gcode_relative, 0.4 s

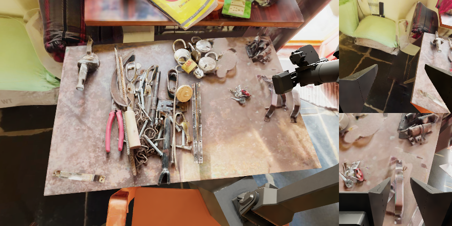R 307 -629 62, 45 -1 -89, -3 -100 0, 35. L 360 315 276, 77 1 -64, 1 -100 0, 86. Camera 188 -131 564, 30 -15 -94, -41 -91 1

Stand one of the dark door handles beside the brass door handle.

T1 G91 G1 X0.5 Y1.2 Z-26.4 A0.0 B0.0 C0.0 S33.7
